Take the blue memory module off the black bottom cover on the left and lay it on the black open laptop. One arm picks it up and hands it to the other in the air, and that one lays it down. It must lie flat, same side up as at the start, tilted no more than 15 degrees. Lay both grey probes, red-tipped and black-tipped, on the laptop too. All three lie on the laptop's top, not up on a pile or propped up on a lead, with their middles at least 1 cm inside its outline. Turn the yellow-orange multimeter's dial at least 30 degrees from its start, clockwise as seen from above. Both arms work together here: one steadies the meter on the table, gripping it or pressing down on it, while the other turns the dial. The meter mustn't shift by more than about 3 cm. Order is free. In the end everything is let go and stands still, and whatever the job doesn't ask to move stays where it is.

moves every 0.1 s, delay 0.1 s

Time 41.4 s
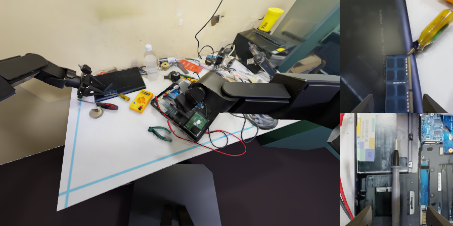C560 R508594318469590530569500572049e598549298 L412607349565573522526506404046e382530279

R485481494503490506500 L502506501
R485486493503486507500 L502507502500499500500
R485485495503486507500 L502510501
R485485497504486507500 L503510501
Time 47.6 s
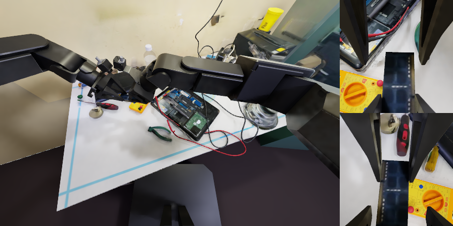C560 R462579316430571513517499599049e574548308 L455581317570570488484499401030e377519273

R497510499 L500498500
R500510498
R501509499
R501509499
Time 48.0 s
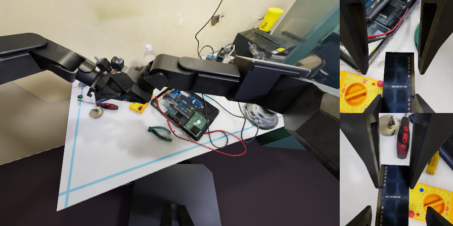C560 R461580316430570513517499599049e572549308 L455581317570570488484499401030e377518273

R501509499
R501506498
R501503499
hold
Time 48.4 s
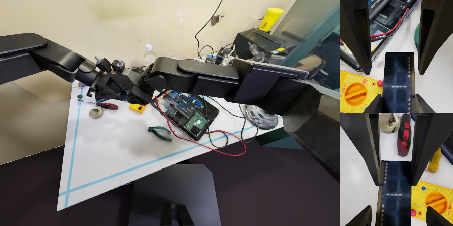C560 R461582316431571512517499599049e572550308 L455581317570570488484499401030e377518273

hold
R501501500499500500473
R501500500500500501473
R501500501500500501486
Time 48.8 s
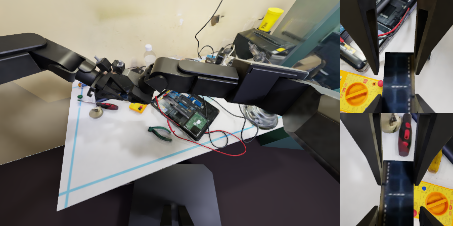C560 R461582315430571512516500599030e572550308 L455581317570571489484500401030e377518273

R501500502500500500493
R501500502500500500493
R501500502500501500493
R501500502
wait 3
L500500500500500500540
L500500500500500500540
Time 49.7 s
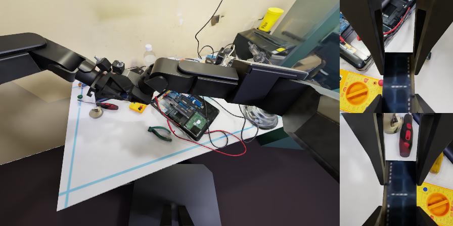C560 R461582316430571512517500599029e572550308 L454581316570571488483499401040e377518272

L495500502501499500540
L489500503500500500531
R515500499 L486503503501494500518
R530501499 L487503509502487499507
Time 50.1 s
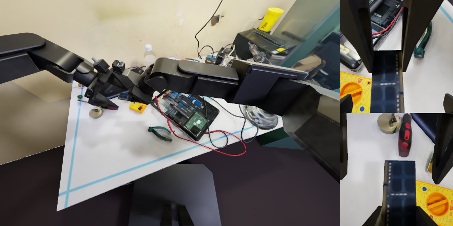C560 R462582316430571512517500599029e575550307 L452580317570570490485500401090e375518270

R542502500 L488503502501487497500
R536503501499507500490 L496508497500486496500
R526501501499512501490 L500510495501484496500
R524502500500513502490 L501509493501484496500
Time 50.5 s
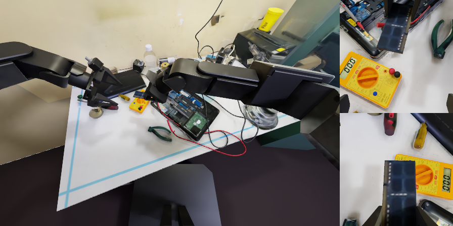C560 R476584319433572520528500596029e586551303 L449582320573567509509504400091e372519263

R529503504500516502490e522518482 L502508491500485496500
R534504508499517501490e523518481 L503508492501485496500
R532504507499516501490 L504510492501484495500
R532503510501516501490 L505511491500484495500
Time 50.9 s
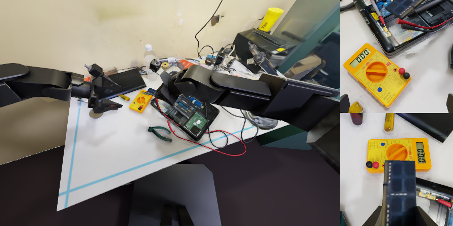C560 R489586324440571537552500585029e594556297 L449585320572562531535506406091e369520256

R532503509500516501490 L505512490500485496500
R533505509500517501490 L506512490500485496500
R532504509500517501490 L505513490500485495500
R527506507500516500490 L506514489499485495500
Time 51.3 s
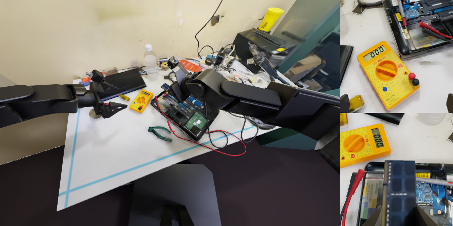C560 R502588331452571552573500568029e599560292 L450588320565556551558507419091e367522252

R522507506500516500490 L505515489499485496500
R515519501499509501490e503519485 L507512489500487496500
R510530499e507522480 L508513489499489496500
R514535502498503500490 L508511491499491496500e502518502
